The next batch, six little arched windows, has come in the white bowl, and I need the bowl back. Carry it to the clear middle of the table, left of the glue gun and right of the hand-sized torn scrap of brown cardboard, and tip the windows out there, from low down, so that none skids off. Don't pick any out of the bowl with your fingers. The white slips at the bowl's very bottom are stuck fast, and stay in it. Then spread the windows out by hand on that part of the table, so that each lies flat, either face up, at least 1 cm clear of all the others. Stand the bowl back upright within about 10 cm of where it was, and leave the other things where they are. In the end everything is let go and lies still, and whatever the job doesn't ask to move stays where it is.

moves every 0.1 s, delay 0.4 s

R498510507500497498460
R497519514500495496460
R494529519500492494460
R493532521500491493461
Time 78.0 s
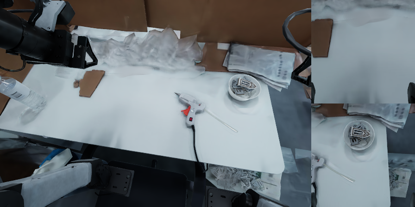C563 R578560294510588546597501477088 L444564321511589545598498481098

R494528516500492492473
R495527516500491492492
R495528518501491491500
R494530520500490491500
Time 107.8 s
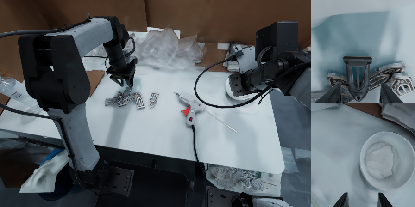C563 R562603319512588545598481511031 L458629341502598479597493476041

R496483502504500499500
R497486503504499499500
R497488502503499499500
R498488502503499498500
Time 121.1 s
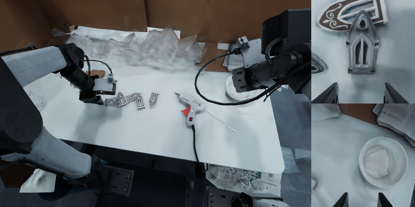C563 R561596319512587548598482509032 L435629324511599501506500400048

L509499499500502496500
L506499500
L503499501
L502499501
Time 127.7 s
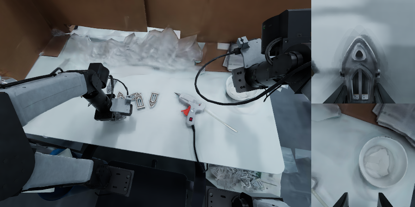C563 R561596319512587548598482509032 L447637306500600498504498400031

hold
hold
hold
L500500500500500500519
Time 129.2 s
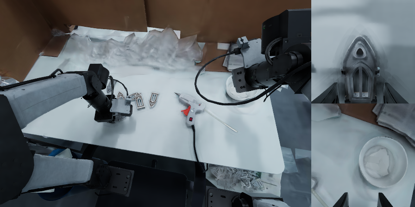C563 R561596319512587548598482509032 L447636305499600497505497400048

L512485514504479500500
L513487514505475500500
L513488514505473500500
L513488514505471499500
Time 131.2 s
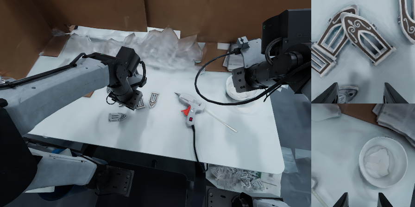C563 R561596319512587548598482509032 L467625317496599511591508460048

L515495512504471501500
L514496512504471500500
L508501511504472501500
L502506510503474501500
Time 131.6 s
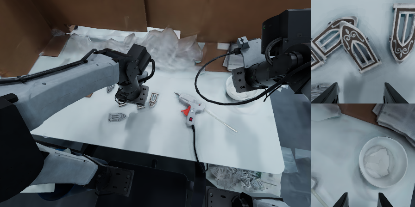C563 R561596319512587548598482509032 L473624319494599513598508484048

L499506508502481501500
L496505507502486502500
L495505508502490502500
L493508507501492502500
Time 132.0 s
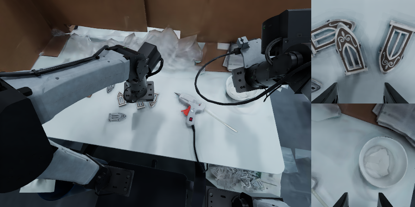C563 R561596319512587548598482509032 L475624320491599513599508510048

L491510506500493502500
L489512504499493503500
L488512502498493503500
L489510502498495503500
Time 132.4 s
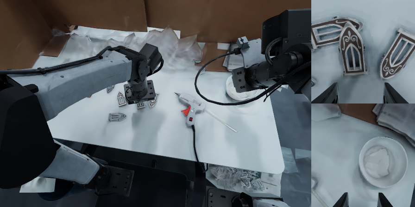C563 R561596319512587548598482509032 L475625321490598515597506522048

L490508502499496503500
L492508502499497503500
L492507502498498503500
L492506502499498503500
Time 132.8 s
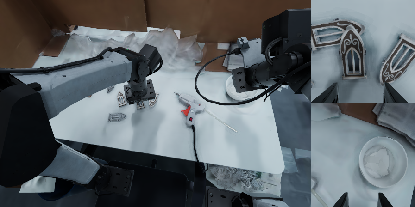C563 R561596319512587548598482509032 L474626321490598515596506526048

L493505502499499503500
L496502501
L498502501
hold
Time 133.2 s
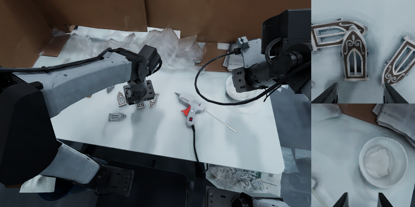C563 R561596319512587548598482509032 L473627321489598514596507528048

hold
hold
hold
L499502501
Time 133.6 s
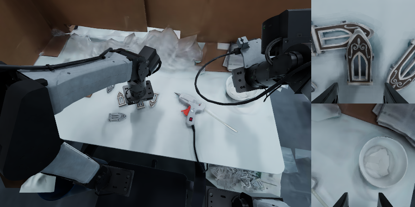C563 R561596319512587548598482509032 L471628322487598513596509528048

L498505502499500500500
L497510502
L497513501498500500500
L498511499
L498510498
L499510499
L499510498
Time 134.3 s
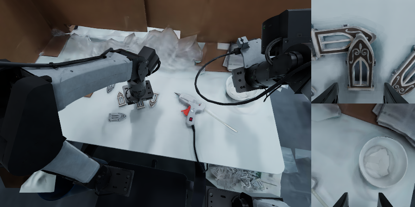C563 R561596319512587548598482509032 L471630323487598513595509530048

L499509497
L499509497
L499510498
L499508498
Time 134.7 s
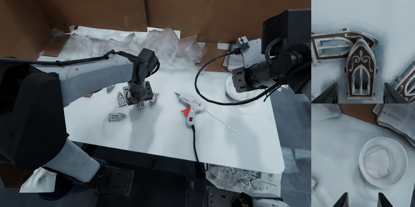C563 R561596319512587548598482509032 L470633324486598513595509530048

L500505497
L501503497
L501502498
L501502497
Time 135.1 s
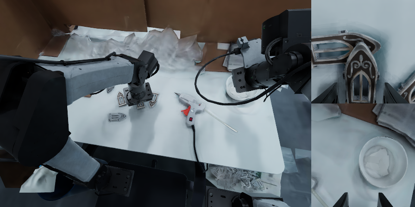C563 R561596319512587548598482509032 L469635324486598512595510530048

L501502497
L501502498
L501501499
hold
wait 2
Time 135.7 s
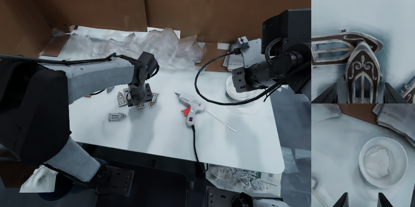C563 R561596319512587548598482509032 L469635323486598512595510529048

hold
L501501499499500499473
L501501499499500499473
L500500500500500499487
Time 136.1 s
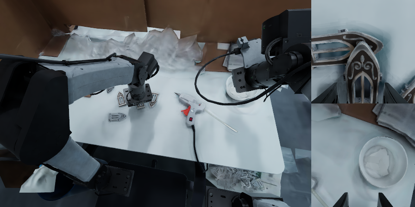C563 R561596319512587548598482509032 L469636323486598512595510529048

L500500500500500500491
L500500500500500500491
L500500500500500500491
hold
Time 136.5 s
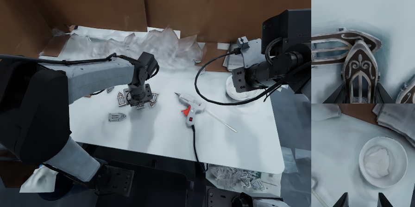C563 R561596319512587548598482509032 L470636323487598511595510528031

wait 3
L501494503
L502488505
L503486502499500498490
L505484500500500497490
L507486490499500494490
L508487483498500493490
L507487484499500493490
L506493482499500494490
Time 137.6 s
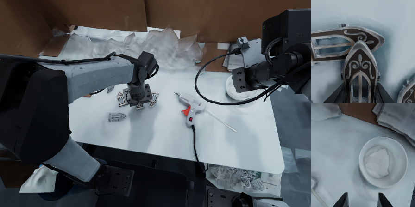C563 R561596319512587548598482509032 L469635321487599508595511528031

L506496482498500495490
L505497483498500495490
L506496487499500495490
L506496490500500496490
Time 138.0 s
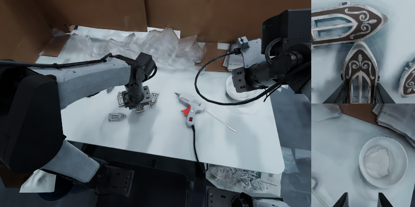C563 R561596319512587548598482509032 L470634317492600504596507528031

L506496492501500496490
L506497494501500496490
L506498495502500496490
L506498495501500496490
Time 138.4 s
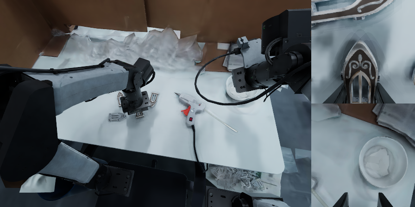C563 R561596319512587548598482509032 L469636311494600499596506528031

L505498495501500497490
L504498496
L504498496
L504498497
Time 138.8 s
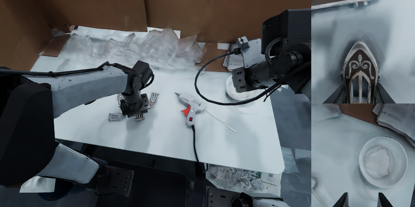C563 R561596319512587548598482509032 L470637310497600499596503528031

L503498497
L503498497
L503498497
L503498498
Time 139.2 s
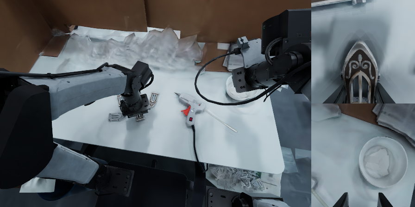C563 R561596319512587548598482509032 L470637309498600499596502528031

L502498499
L501498501
L501498501
L500498502
L500498502
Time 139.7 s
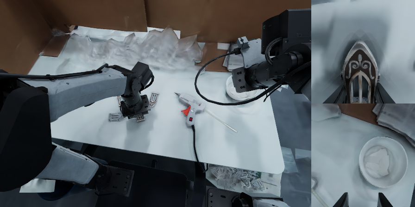C563 R561596319512587548598482509032 L471637308499600499596502527031

L500498502
L500498502
L500498502
L500499502
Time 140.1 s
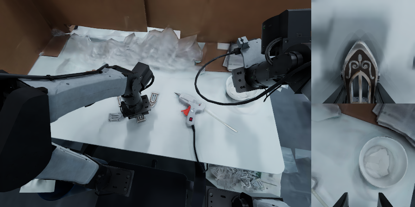C563 R561596319512587548598482509032 L471637308499600499596501528031

L500499502
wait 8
L500499502500500500519
L500499501500500500519
L501499502501500500512
hold
hold
hold
L501494503
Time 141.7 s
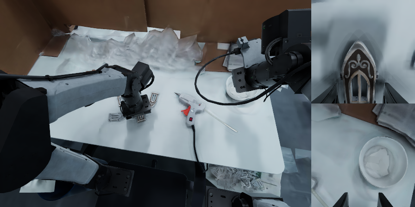C563 R561596319512587548598482509032 L471637308499600499596501528048

L503488506
L502485507500503500500
L499487505500506500500
L496489505500512500500
L494490507500517500500
L492491511500522500500
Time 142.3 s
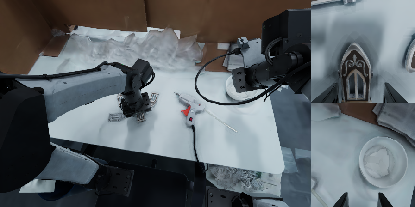C563 R561596319512587548598482509032 L472634310500600500596500528048

L490494513500526500500
L489496513499528501500
L489499511498529501500
L488501511497530502500
